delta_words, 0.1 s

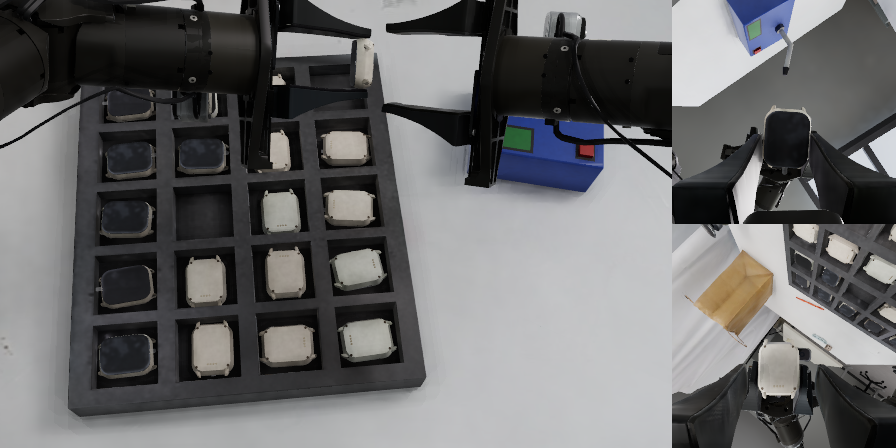R 75 487 355, -87 37 32, -3 60 -80, 53. L 31 485 358, 94 31 17, 2 -55 84, 38. Camera 724, 4 91 41, 100 -5 0

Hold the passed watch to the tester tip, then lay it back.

R left 17 down 10 away 11 tipaway 0 open 1 L close 11
